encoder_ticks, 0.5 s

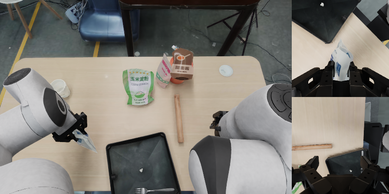R joints 1 -40 1 -153 0 113 44, 335 -245 320, 0 -1 -100, -100 -3 0, 85. L joints -108 37 110 -148 -44 107 120, 350 218 184, -24 -20 -95, -77 64 6, 21. Camera 230 -49 882, 39 4 -92, 7 -100 -1
2055,1594,2054,311,2049,3330,2550,85,820,2464,3301,366,1542,3262,3408,21

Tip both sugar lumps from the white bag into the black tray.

2055,1594,2054,311,2049,3330,2550,85,764,2568,3203,267,1483,3483,3431,21
